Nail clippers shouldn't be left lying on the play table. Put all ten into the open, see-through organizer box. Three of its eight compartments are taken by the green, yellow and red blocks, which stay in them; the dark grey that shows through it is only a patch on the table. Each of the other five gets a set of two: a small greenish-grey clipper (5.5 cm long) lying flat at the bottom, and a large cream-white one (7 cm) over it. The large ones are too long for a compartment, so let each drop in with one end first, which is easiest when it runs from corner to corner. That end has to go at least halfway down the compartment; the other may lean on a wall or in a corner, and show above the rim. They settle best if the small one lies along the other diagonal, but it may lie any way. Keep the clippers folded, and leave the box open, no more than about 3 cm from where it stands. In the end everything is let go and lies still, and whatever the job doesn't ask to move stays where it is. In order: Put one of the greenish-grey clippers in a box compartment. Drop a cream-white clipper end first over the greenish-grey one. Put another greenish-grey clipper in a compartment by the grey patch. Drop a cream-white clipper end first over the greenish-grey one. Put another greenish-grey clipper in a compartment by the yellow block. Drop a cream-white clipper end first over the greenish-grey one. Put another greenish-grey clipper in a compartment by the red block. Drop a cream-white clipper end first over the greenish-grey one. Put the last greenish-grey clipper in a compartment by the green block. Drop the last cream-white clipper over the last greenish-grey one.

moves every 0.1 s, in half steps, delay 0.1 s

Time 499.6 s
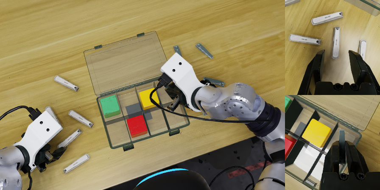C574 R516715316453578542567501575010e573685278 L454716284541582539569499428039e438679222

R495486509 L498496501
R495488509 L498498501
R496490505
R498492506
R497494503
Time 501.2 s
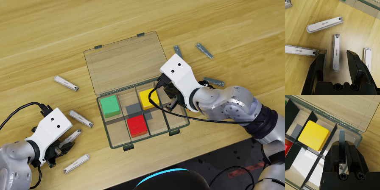C574 R516718317453576544568500573010e573687277 L458723288544582537566499425033e440684226

R498504501 L510526507
L509520505
R498502499500500500514 L508514502
R498500499500500500508 L506512502
R498500499500500500506 L506510500498502499489
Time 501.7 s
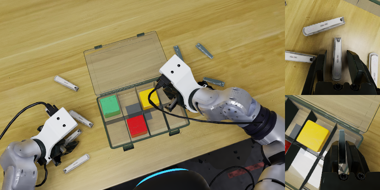C574 R515718318452576544568500573011e573687277 L460727289543582537566499425032e441686227

L504510499498502499489
L503508497498500501494
L503508497
L503508497
L503510497
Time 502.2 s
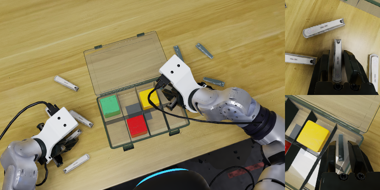C574 R515718318452576544568500573018e572687277 L460727290544582538565500424022e441687228

R500490500 L503510497496500499478
R500482500 L503510497496500499478
R505470504 L501508496496500499488
R512464510503500503500 L503506497498500501488
R524470518 L507480498498500499488
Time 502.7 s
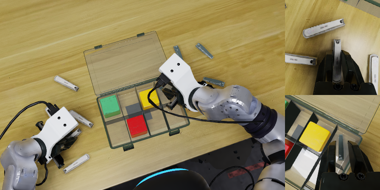C574 R516716318453576544568499573018e573686278 L460727290544582537565500424013e441686228

R531478524 L508454500
R535486529501502502504 L521428508507494492490
R536490534 L530416513513488483490
R527490527 L528432510513488483490
R526494524 L531434515513486485490
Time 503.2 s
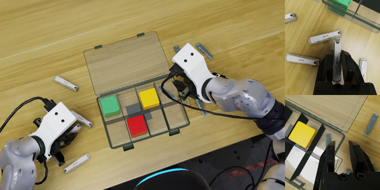C574 R522713322452576544568500573021e576682277 L462717291545579542569500428013e440684228

R526496524 L540432520513484485490
R530498526 L548428522515484486490
R529498527502502501506 L559446526512484487490
R527496527504502501506 L566464530512484489490
R527498527 L574476532509484490490
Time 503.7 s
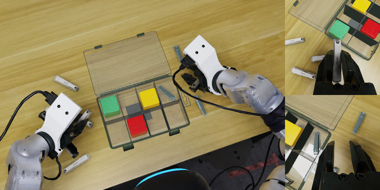C574 R527713326452576544568501573023e578679277 L469704296546570555577500436013e442686232

R530498526 L571488534506482493490
R532500526 L571496534505482497490
R532500526 L574504532504484499490
R529500527502502499506 L581504530503486497490
R530500526502502499506 L589506531501488496490
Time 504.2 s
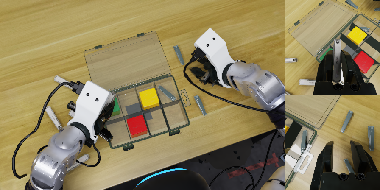C574 R533714331451575545569501573028e580677276 L486701305539562568587500451013e454693246

R532502526 L587504532501488498490
R534502527 L584504533500488500490
R532502526 L583502535502488501490e563498535
R532502526 L581502537501488502490e552490530
R532504526502502501506 L582506535501486502490
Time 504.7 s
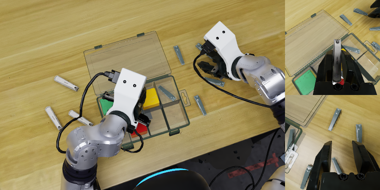C574 R538715335452575545569501572032e580676277 L502701314530560574593499463013e470696255

R530502526502502499506 L583512529502490501490
R527502521 L565514526503488503490
R520502516 L553510524505492506490
R515502513 L544502515503496503490e519488512
R511500512 L531508509
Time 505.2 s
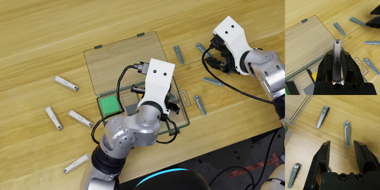C574 R543716339452575545570501572037e579675277 L514704320522561576596499473013e479695258

R512498510 L527514500502500501490
R510498509 L528514498
R508498507 L525514499504502501490
R508498507 L525510499504502501490
R508496509 L526512497
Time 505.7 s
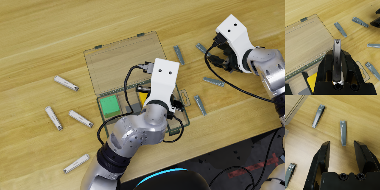C574 R545717340452575545570501572037e579675278 L515708322519561577597500476013e479695258

R510498509 L526510497502502501490
R507498506 L524508497
R505498504 L524502497
R503496503 L520498496502506501490
R503496503 L521496494502506499490
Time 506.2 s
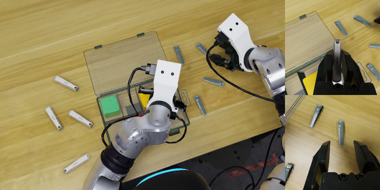C574 R546717341452575546570501572037e578675278 L516711322516561578598500479013e480696258

R503496503 L521494494502506499490
R503496503 L521492494504506499490
R503496503 L522490496504506501490
R503496503 L522490496504506501490
R503496503 L520492496504506501490
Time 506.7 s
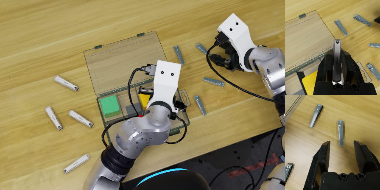C574 R546717341452575545570501572037e578675278 L516711322517561577598500479013e480697257

R503496503 L520492496504506501490
R501496502 L520490496504508501490
R501496502 L520490496504506499490
R501496502 L520490496504506499490
R501496502 L520490496504506499490
R501498502 L520490496504508501490
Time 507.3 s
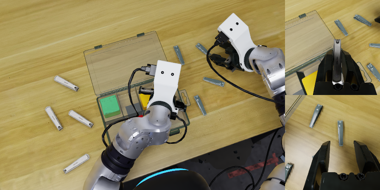C574 R546717341452575546569501572037e578675278 L516711322516561578598500480013e480697257

L521490494504508501490
L521492494504508501490
L521490494504506501490
L520490496504506499490
L520490496502506499490
L520490496502506499490
L520492496502506501490
L520490496502506499490
L520492496504506501490
L520490496504506499490
L520490496504506499490
R489516509500498500496 L525502495504510499490
R477534520 L527516493504512501490
R474544524500496500492 L527522493504510501490
R482544524499498498494 L523522494502508501490
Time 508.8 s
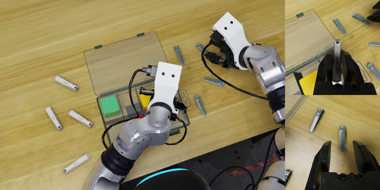C574 R542720343451574545568501573033e575677280 L517713322518561577598500478013e480697257

R490536518 L520512496502506499490
R494530515 L518506495502506499490
R500522508 L518502495504506501490
R500518506 L518498495504506501490
R501512502 L520496496502506501514
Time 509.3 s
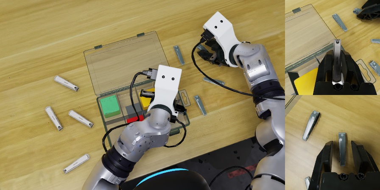C574 R540727347451575545568501573029e567680283 L517717322518561577597500478013e479698256

R500510500 L520496496502506501511
R500506500500500500488 L520496496502506501509
R498504499500500500488 L521494494502508499500
R499504498500500500493 L521492494502508499500
R497504495 L523492494502508499500
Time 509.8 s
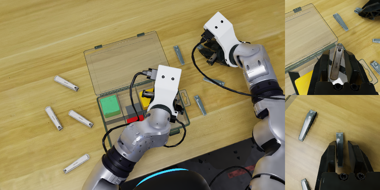C574 R540727348451574546569500573018e566680284 L517717322517561577598500478023e479698256

R497504495 L523492494502506499500
R499504496 L523492494502506499500
R499504496498500499482 L521474494502506499500
R499504496498500499482 L519456493502506499500
R499504498498500499491 L494452486502498499500
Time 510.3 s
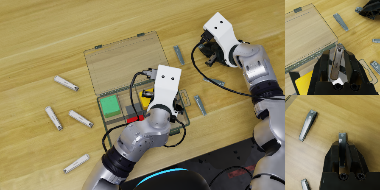C574 R540727348451574546568500573010e566680284 L517717322517561577598500478023e479698256

R499502498498500499491 L469460478502490499500
R499482498498500499491 L448474470502484499500
R498462499 L441482468502480501500
R494456498 L456484472502486499500
R485444494 L455486474502486499505
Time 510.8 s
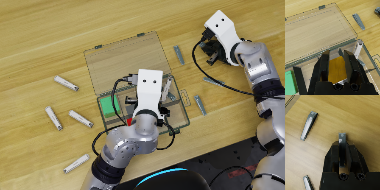C574 R540725348452575546569500573010e568679284 L506712318507562578600501490023e477700253

R481432488 L450488473502482499505
R481434488 L459490475502484499500
R462448474 L461488476502486499500
R449458462 L459492477502486501500
R440460457 L457494475500484500500
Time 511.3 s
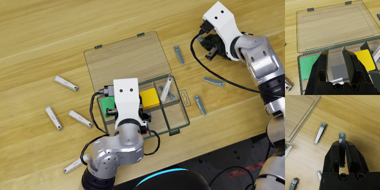C574 R537712345453575546569499573010e571674283 L491711313493562578600501509027e475704247

R437476452 L459494477501484498505
R434488449 L457496477501484498505
R430494446 L457498477502484499500
R430494446 L457500477502484499500
R432498447498498501491 L456500479502484499500
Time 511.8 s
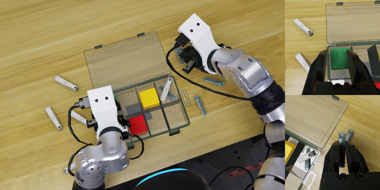C574 R524709337452575545568499573010e571676283 L479712308481563575597501524032e472706243

R434500447 L456502479502484499500
R438500448 L456504479502484499505
R437504446 L456506479501484498505
R439504446 L456506481502484499500
R442506449 L458508481503484497500
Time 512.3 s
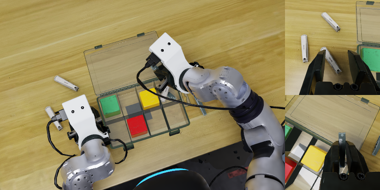C574 R508710325452575544568501573010e562685283 L464714302467563570591502541036e469708237

R449508456 L461508484502486499500
R454508459501498498491e477508500 L470504489502488499500
R462508466e487500502 L478504491502490499500e507504492
R471508473 L489504495
R469506472 L493504496501496498500
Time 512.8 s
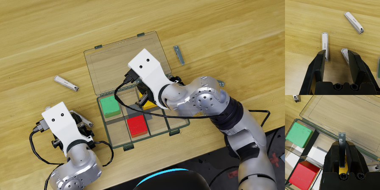C574 R500711318453576546569499572010e555689282 L455716298459563566585501552036e467708233

R473504477 L495502496
R475502478 L497504497500500500500
R479502479 L501506498500500500500
R480502482 L502504499
R479504479 L501504498501500498500
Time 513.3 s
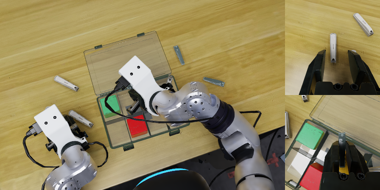C574 R494712314453576545569499573010e552690282 L451717297456563563583501556036e467709232

R480504482 L501504498501500498500e511504499
R484504483 L504504499e512504501
R489502486 L508504500
R493502489 L512500503
R495502490 L515500505
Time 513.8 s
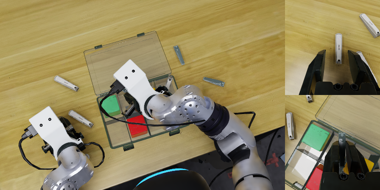C574 R492713313453575546569499572010e550691281 L448718296454564562581501559036e467709231

R495500490 L517500505
R495500490 L517500505
R495500490 L517500505
R495500490 L517500505
R495500490 L517500505
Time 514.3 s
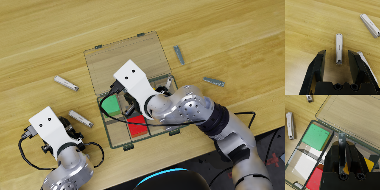C574 R492713313453576546569499572010e550691281 L448718296454564562581501559036e467709231

R495500490 L515500505
R495500490 L510500503
R495500490 L506500502
R496502493
R497502495
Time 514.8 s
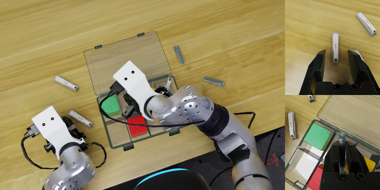C574 R492713312452575545568499573010e550691281 L450718296456564563582500557036e468709231

hold
hold
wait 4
R499514496 L493514510493498496500
R500528494 L483530522486498492500
R499530496 L477542527483498489495
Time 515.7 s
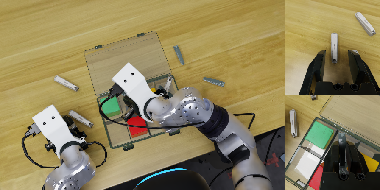C574 R492715311452576544567500574010e550692281 L450719297457565563582500557036e467709232

R499524502 L474544524483498489495
R499516504 L478536518486498492500
R501512504 L481530515490498493500
R501506504 L487522509493498496500
R501502502 L492516506
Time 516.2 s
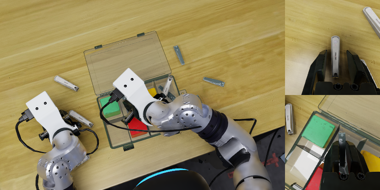C574 R491719310452576544567500574010e551694279 L446727302461574555582501557032e465706237

R501500502501500498514 L496510505
R501500502501500498508 L497510503
R501500502500500500505 L498508499498500499490
L499508498496500499490
R503500505 L497508495496500501494
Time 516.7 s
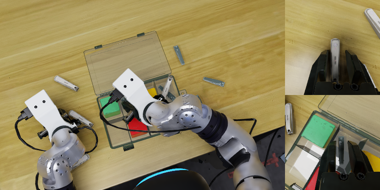C574 R491719310452576544567500574018e551694279 L446728303461574555582499558026e464706237

R503500505 L499508496
R503500505 L497508495
R503500505 L497508495
R503488505 L497508495496500499478
R503474505 L497508495496500499478
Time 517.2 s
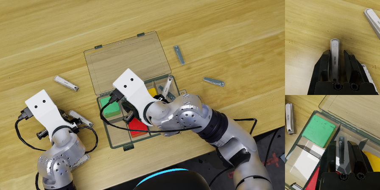C574 R491719310451576543567500574018e551694279 L446728303461574555582500558022e464706238

R503464503507502506500 L497506495496500501487
R504464501511502514500 L495506494496500501487
R521464500515506519500 L501480498496502501487
R535462502517510522500 L506456500
R554468501511514518506 L525436507506514502490
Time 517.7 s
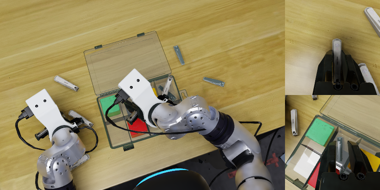C574 R494714310447570548568501573018e554695278 L446726303461575554582501557014e464706238

R563472500508516515506 L542428512515524506490
R546482499503512509500 L533450508512520508490
R542486498502510509500 L540448512513522506490e488490507
R547492497498512506500 L544444513512526503490e478484510
R553496497498514506500 L554440516513530504490
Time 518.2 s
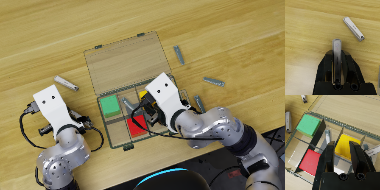C574 R505711309447564556574503567023e564698272 L452715305466569563589502546014e465704242

R549496496498512506506 L562442516512530501490
R553498497498512506506 L563444514510530503490
R553498497498512506500 L564444515508532500490e473470521
R551500498498512506500 L571456515506532500490e470470518
R552502499498514506500 L577466514506532500490
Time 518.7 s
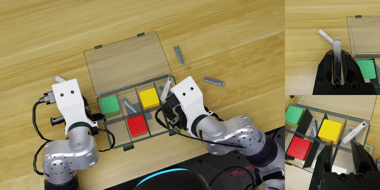C574 R515711308450564559580507560028e572699266 L464704308478563574596501528014e463701246

R552504499499514504500 L587474517505532497490
R554504499501514504507 L582482518504530499490
R554506501501514504507e538490457 L582492518502530499490e500480523
R556508502501514504500e536488454 L580498518502530501490e500480521
R553508503501514504500 L566516517502528501490
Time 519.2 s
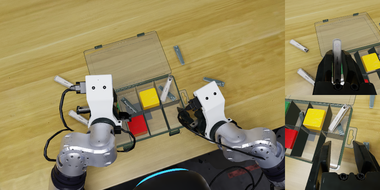C574 R527714306453564561585512552034e580699256 L483699311498560580600500502014e462697251

R549508502501512504500 L560530516501528498490
R547508503502512501500 L538536513502522501490
R541506504502510501500 L528532510501516502490
R526502504502506501500 L516518509502510501490
R522504502 L508516507500506500490
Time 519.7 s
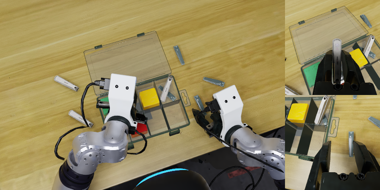C574 R535716305456563564588515546034e585697248 L494705313513560579599500483014e463697251

R518506501501504498500 L500518506501506498490
R521508500499506498500 L498520506500506500490
R518506501 L496516507
R519506499500504500500 L498512506500504500490
R519508499500506500500 L496514505501504498490
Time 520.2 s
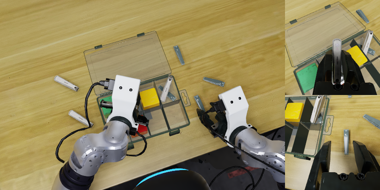C574 R538716305456563565588515544034e585697246 L496709314518560578597500478014e462698249

R518508501500506500500 L496514505501504498490
R515504500 L496510505
R513504500 L496502507
R510504501 L494498507
R508504500 L492498506
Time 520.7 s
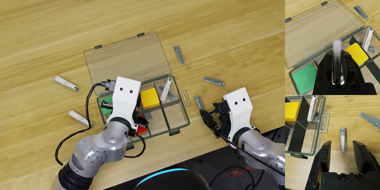C574 R540717305457562566589516543034e586697243 L497712314521560577597500474014e461698248

R508504500 L492496506
R508504500 L492496506
R508504500 L493496504
R508504500 L493496504
R508504500 L493496504
R508504500 L493496504
R508504500 L493496504
R506504500 L492496506
R506504500 L492494506
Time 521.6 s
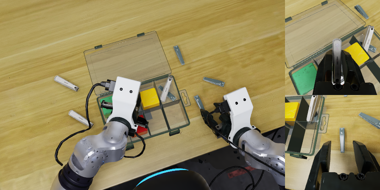C574 R540717305457562566589516543034e586697243 L497712314521561577597500474014e461698248

R504502499 L492494506
R504502499 L492494506
L492494506
L494494505
L494494505
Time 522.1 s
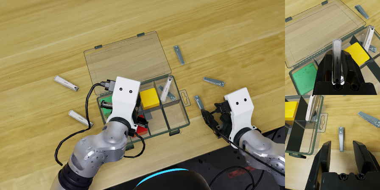C574 R541717305458562566589516542034e586697243 L496712314521561577597500474014e461698248

L496494505
L497496503
L497496503
L497494503
L497494503
L497494503
L497494503
L497494503
R493516510493500496500 L496506507
R486530521486498492500 L495518511
R479544521480496490494 L495522509
R481550513478496491494 L497520503
